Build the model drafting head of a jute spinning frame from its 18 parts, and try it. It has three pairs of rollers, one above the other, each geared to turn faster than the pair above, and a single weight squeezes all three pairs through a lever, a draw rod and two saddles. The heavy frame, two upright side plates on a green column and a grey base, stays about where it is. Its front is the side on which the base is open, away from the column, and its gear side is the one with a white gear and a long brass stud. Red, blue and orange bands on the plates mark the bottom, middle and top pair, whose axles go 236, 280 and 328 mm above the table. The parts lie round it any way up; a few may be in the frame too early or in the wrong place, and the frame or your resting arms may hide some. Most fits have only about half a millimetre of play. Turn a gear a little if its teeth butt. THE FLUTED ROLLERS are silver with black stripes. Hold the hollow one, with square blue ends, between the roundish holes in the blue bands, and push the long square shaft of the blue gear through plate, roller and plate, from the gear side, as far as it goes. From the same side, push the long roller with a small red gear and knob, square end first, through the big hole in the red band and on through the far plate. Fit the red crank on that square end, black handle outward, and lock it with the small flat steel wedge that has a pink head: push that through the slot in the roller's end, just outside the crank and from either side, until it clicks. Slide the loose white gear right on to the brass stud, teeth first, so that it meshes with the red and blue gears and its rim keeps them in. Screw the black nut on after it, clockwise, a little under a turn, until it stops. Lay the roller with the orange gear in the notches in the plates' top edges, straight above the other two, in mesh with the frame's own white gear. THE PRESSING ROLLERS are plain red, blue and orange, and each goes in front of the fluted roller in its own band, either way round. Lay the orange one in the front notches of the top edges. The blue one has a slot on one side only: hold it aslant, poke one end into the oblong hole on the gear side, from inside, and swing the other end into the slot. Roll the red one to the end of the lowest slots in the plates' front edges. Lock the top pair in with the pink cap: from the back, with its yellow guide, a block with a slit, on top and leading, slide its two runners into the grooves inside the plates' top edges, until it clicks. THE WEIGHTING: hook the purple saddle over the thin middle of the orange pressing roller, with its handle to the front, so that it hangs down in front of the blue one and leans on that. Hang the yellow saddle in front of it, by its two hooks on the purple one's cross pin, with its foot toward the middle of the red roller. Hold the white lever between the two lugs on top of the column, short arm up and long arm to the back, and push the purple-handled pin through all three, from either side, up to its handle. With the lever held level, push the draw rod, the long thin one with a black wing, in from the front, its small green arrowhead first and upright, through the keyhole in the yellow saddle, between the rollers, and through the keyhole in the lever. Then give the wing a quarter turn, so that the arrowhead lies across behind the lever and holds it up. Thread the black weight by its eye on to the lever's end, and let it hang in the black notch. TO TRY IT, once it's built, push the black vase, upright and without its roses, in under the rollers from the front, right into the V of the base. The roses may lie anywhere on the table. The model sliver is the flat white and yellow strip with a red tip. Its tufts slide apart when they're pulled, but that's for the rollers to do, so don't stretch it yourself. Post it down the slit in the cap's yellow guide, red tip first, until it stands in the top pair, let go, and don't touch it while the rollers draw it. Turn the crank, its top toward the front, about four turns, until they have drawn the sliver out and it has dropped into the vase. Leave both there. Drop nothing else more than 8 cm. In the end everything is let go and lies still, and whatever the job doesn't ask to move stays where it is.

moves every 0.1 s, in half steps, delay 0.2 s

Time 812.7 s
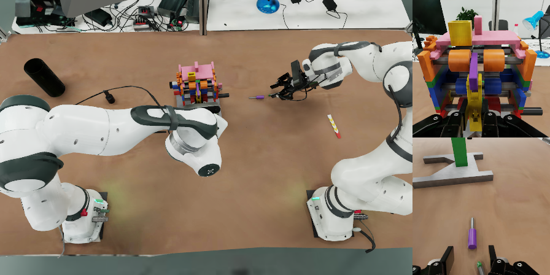C567 R580779428421561503504500600050e647650349 L492724386492536593600501508017e399633305

hold
hold
hold
hold
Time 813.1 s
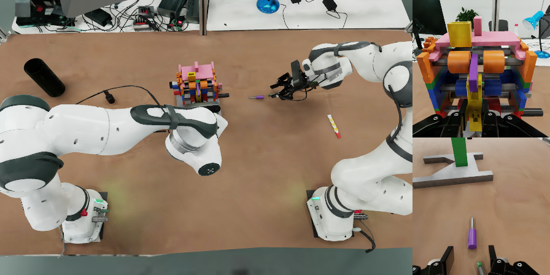C567 R580779428421561503504500600050e647650349 L492724387492536593600501508017e399633305

hold
hold
hold
hold
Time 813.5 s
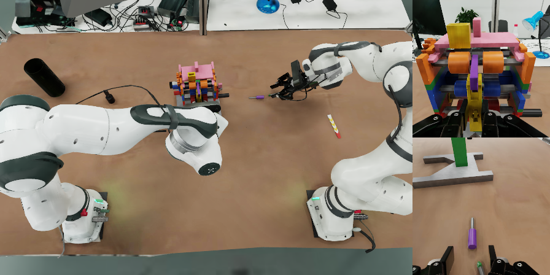C567 R580779428421561503504500600050e647650349 L492723387492536593600501508017e399633305

hold
L501506502500502500490
L501510502502504499490
L501512502
L498516504504502499490
L497518503506500498490
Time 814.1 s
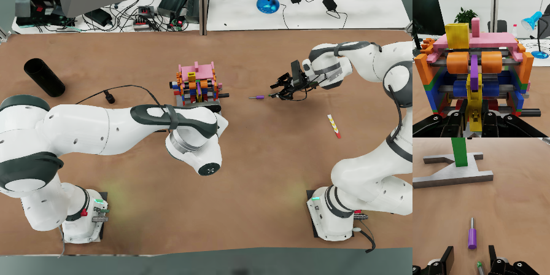C567 R580779428421561503504500600050e647650349 L493723387493536593600501507017e399633305

L495520504509500498490
L495522504506498498490
L494522502
L494522502
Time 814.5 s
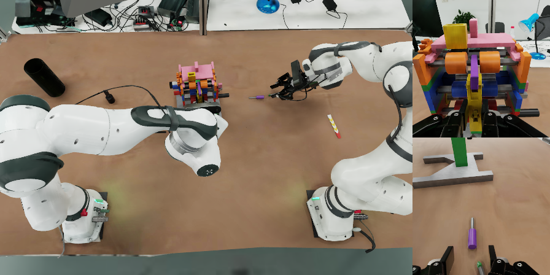C567 R580779428421561503504500600050e647650349 L493723387495534594600501505017e399633305

L494522502
L494522502
L494522502
L496522501
L496516501
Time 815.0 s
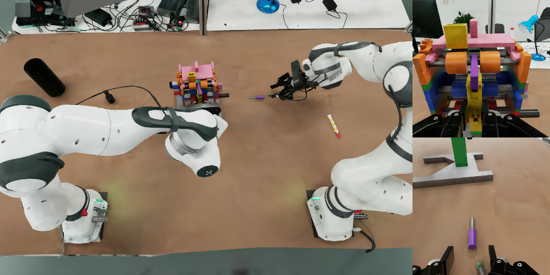C567 R580779428421561503504500600050e647650349 L493724387494533594600500506017e399633305

hold
L500498497
L499498496
L499498496
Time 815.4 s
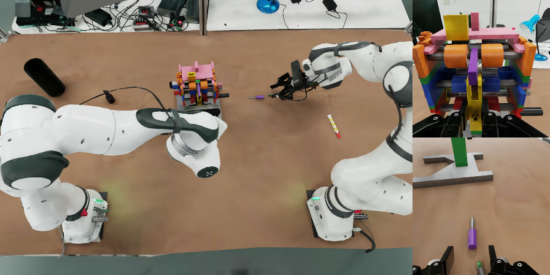C567 R580779428421561503504500600050e647650349 L492726388494532594600500507017e401634306

L499498496
L499498496
L499498496
L500498497
L499498496
L499498496
L499498498
L500500500
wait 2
L500500500500500500516
L500500500500500500516
L500500500500500500516
L500498500500500500509
L500494500
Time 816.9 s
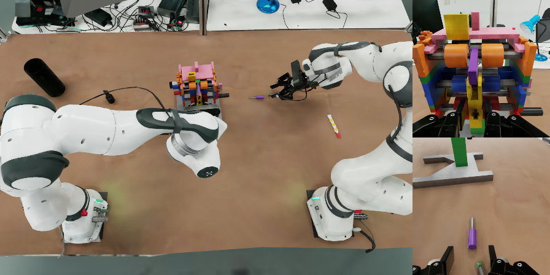C567 R580779428421561503504500600050e647650349 L492727388494533594600500507034e401634306

L500490500
L500490500
L500490500
L500490500
L500492500
L499494498
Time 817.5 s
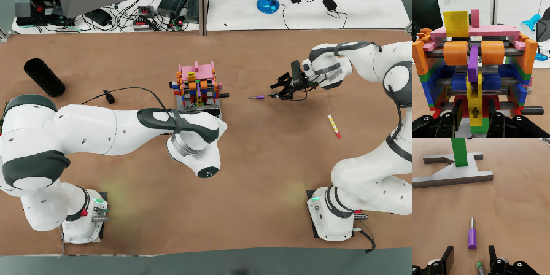C567 R580779428421561503504500600050e647650349 L492727388494533594600500507033e401634306

L499494498
L497496500
L497496500
L497496500
L497496500
L497496500
L497496497
L497496497
hold
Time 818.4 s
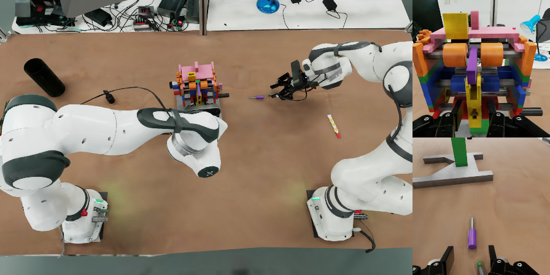C567 R580779428421561503504500600050e647650349 L493727388494532594600500507033e401634306

hold
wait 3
R484512500501498492500
R469524500500496482500
R472524500500496482500
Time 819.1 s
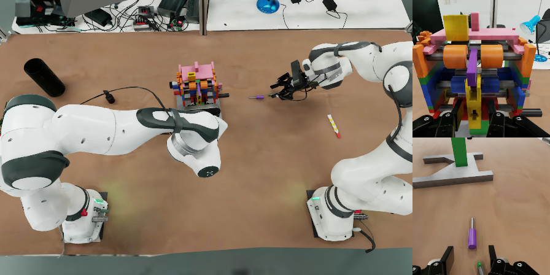C567 R580779428421561503503500600050e646650349 L493726388494532594600500507033e401634306

R467530498500494482500
R474530500501496486500
R483530501500496487500
R487530503501498492500
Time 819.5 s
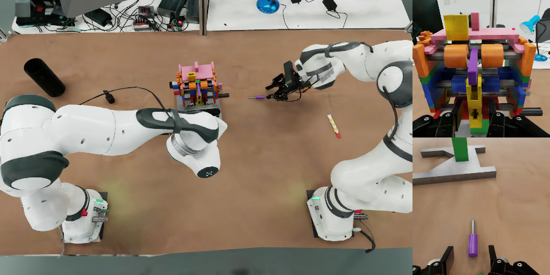C567 R574782428425566501502500600050e642651350 L492726387494532594600500506033e401634306

R491528505501498494500
R493524504
R495522504
R495520504
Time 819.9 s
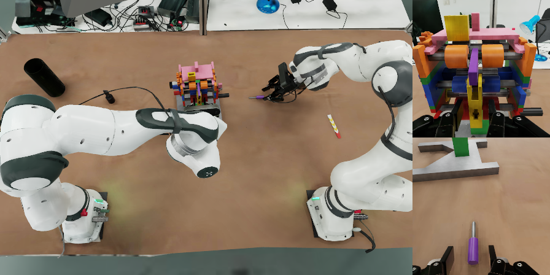C567 R571786428427568501501500600050e640652352 L492726387494532594600500506033e401634306

R493518504
R493516504
R495514504
R500510503
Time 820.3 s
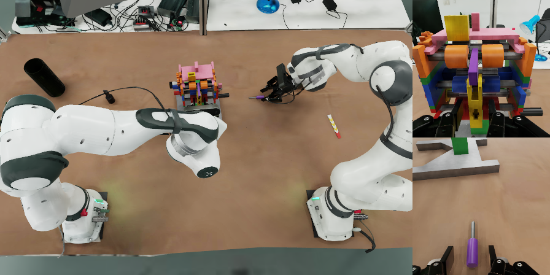C567 R569788428427568500501501600050e640654354 L492726387494532594600500506033e401634306

R503506503
R504504502
R504504502
R504504502
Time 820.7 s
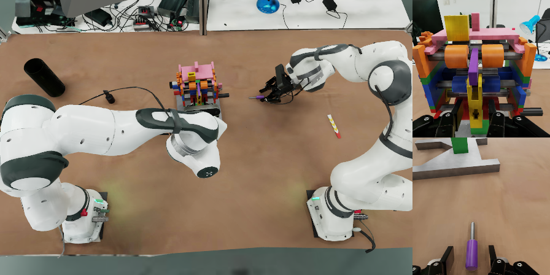C567 R569788428427568500501501600050e640655354 L492726387494532594600500506033e401634306

R504504502
R504504502
R503504500
hold
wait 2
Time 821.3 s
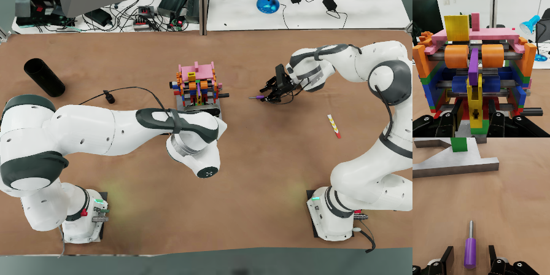C567 R569789429428569501501500600050e640655355 L492726387494532594600500506033e401634306

hold
R500500497500500500460
R502498499500500500460
R502498499500500500460
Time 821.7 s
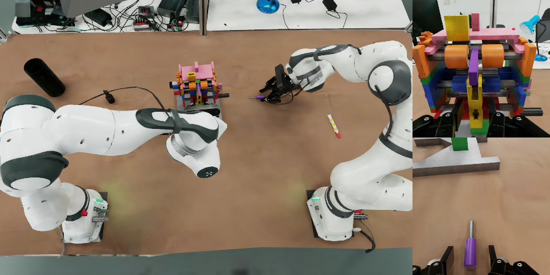C567 R569789428428569501500499600050e640655355 L492726387494532594600500506033e401634306

R502498499500500500466
R502498499500500500481
R502498499500500500485
R502498499500500500485
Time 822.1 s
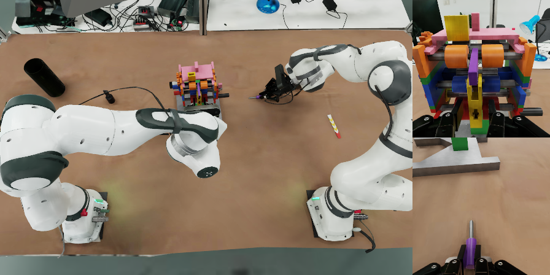C567 R569789428428569501500499600015e640655354 L492726387494532594600500506033e401634306

R502498499500500500485
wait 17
R500486497 L501496489
R502472499 L502492475
R502458499 L503488463
R502448496 L504482458
R495436494493502504490 L503476453
R487426490488502507490 L502472449
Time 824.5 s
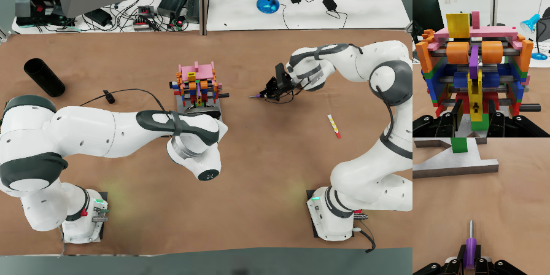C567 R569786429428570502501498600015e639653353 L493726383493533594600500507033e401634305

R471418490480502514490 L490468454495498512500
R458412490473502517490 L479468463488496523500
R459424495474502516490 L480470475486496524500
R450426503474502516490 L476472486486496524513
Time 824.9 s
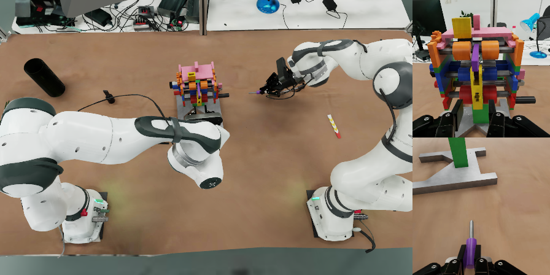C567 R566775428425566497502506600015e638649349 L492724376490535593600505508033e399633303

R443426506474502516490 L470478492484494524513
R437428506474500516490 L466482494482494525512
R431426508473498515490 L465484495482496525500
R427426509472498513490 L462484498479496525500
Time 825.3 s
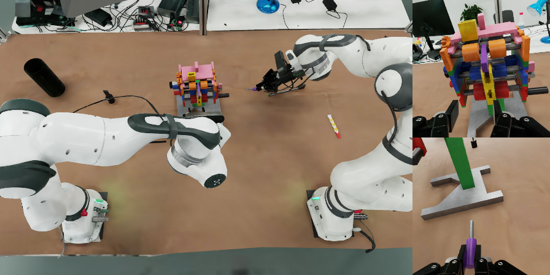C567 R559765426421560490502519598015e637647347 L488722374482542589598520510047e397632301

R425428510472498510490 L462484501479496525500
R420430510471496509490 L454486504478496524500
R417432509470494507490 L450486505477496522500
R421438511470494507490 L448488507477496522500
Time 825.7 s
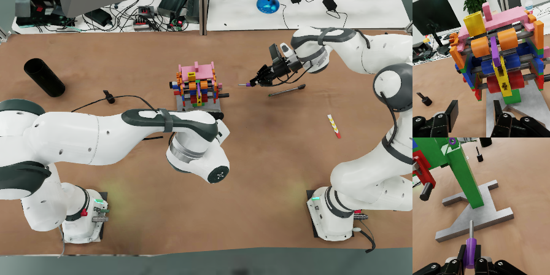C567 R549755426418555482501533594015e635647347 L482721372474548583594534510047e395631301

R418442514470492507490 L443488506475496520500
R416446515470492507490 L438490507475498520500
R415450516470492507490 L437492508474498519500
R412454516470492504490 L427494509473498517500
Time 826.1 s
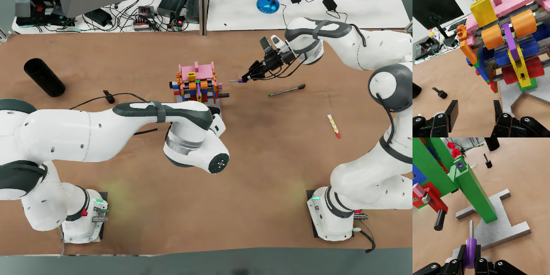C567 R539745424419551471498547588015e632648349 L474721372466556576588546506047e392630300

R409454516470490502490 L418498508473498517500
R412456516472490500490 L417498509474500516500
R412462516473490499490 L408500509470500514500
R416470515473490499490 L400502508467500514500
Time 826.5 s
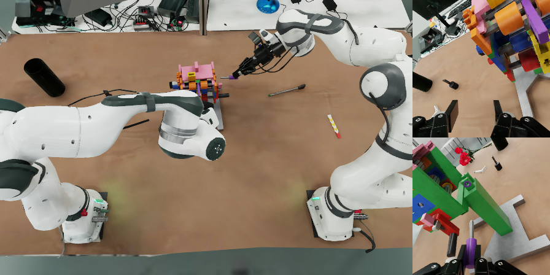C567 R527737423421547461496559580015e628652353 L465722372458563566583555500047e388629300

R432480515479490499490 L411502509472500510500
R438492516483492501490 L407504510468502508500
R442498515486494502490 L406508508464504507500
R455502514490494501490 L425508507471504503500
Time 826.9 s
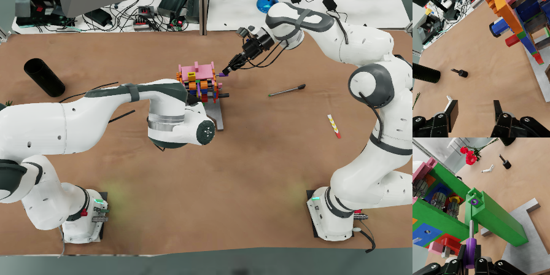C567 R517732423423545454495567574015e624657357 L452723372452569554578562491047e382627298

R469504513494496502490 L424510511472504500500
R482504513495496504490 L421514511469504497500
R489504512 L421518511471504496500
R492504509 L414520512471504493500
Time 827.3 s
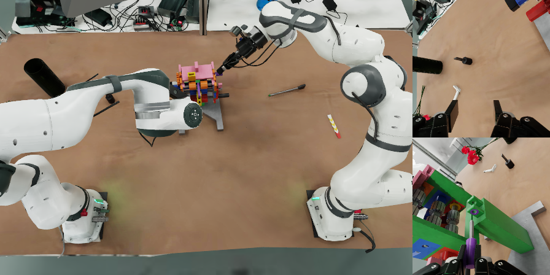C567 R512732424424544452494570572015e621661359 L440725372449575542575563479047e376626296

R492504509 L408520511472506492500
R492504509 L410520510472506492500
R492504509 L407522510473508489500
R491504508 L407524510470508486500
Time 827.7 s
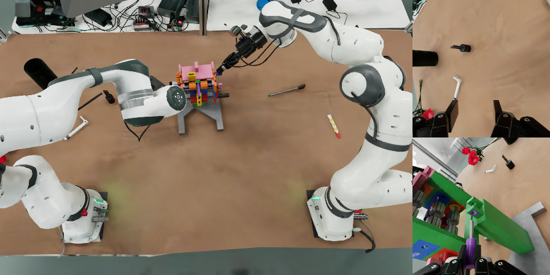C567 R512732424424543452494570571015e621662360 L427728374449581529574559468047e370626294

R491504508 L414524509472508485500
R492506506 L411526509475506482500
R492506506 L411528509476506481500
R492506506 L410530507478508479500
